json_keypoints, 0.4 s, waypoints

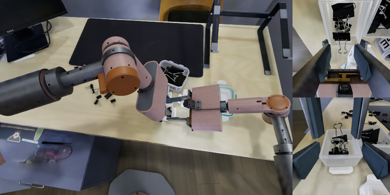R 480 -126 45, 0 90 -44, 100 0 1, 64. L 475 -111 75, -1 -39 -92, 100 0 -1, 36. Camera 293 -95 569, 39 11 -91, 13 -99 -6
{"right": {"points": [479.5, -234.4, 97.1, 437.8, -126.4, 44.4, 521.9, -126.5, 44.8]}, "left": {"points": [476.2, -64.8, 185.8, 503.2, -111.3, 74.9, 447.6, -111.1, 75.3]}}

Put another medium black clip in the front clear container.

{"right": {"points": [478.9, -235.4, 95.7, 439.5, -127.7, 42.6, 518.8, -127.7, 43.0]}, "left": {"points": [491.5, -28.3, 208.3, 516.4, -82.1, 100.4, 465.0, -64.1, 93.6]}}
